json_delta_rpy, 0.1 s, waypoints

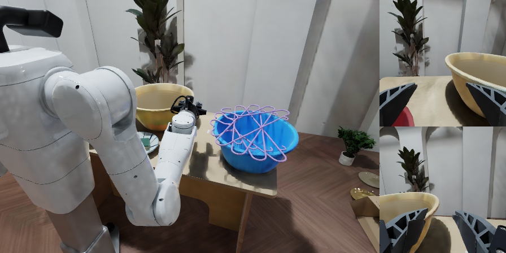R 558 -176 222, 97 24 0, 24 -97 -9, 45. L 506 291 187, 99 -8 -13, -7 -100 6, 79. Camera -286 -516 637, 79 33 -51, 38 -92 0

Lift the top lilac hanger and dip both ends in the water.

{"right": {"position": {"x": 2.1, "y": -30.7, "z": 49.4}, "rotation": {"roll": -5.7, "pitch": 5.9, "yaw": 4.1}, "grip": 0.56}, "left": {"position": {"x": -23.2, "y": -7.2, "z": 28.9}, "rotation": {"roll": 3.1, "pitch": 12.2, "yaw": -3.2}}}
